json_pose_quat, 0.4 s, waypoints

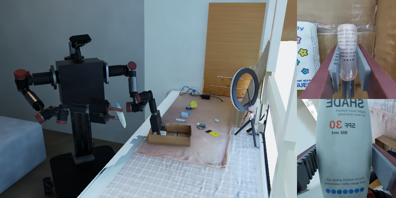R 675 77 299, 42 89 -15, -41 5 -91, 53. L 539 381 33, 11 17 -98, 82 -57 0, 16. Base. Head 28 46. Camera 1875 -321 843, -85 40 -34, 42 91 0
{"right": {"position": [0.675, 0.077, 0.299], "rotation": [0.653, -0.690, 0.311, -0.012], "gripper": 0.053}, "left": {"position": [0.539, 0.381, 0.033], "rotation": [0.047, -0.881, -0.462, -0.090], "gripper": 0.016}, "base": [0.000, 0.000, 0.000], "head": [0.489, 0.801]}

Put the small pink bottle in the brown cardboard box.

{"right": {"position": [0.675, 0.077, 0.300], "rotation": [0.654, -0.690, 0.311, -0.012], "gripper": 0.012}, "left": {"position": [0.539, 0.381, 0.030], "rotation": [0.048, -0.879, -0.465, -0.090], "gripper": 0.027}, "head": [0.488, 0.801]}
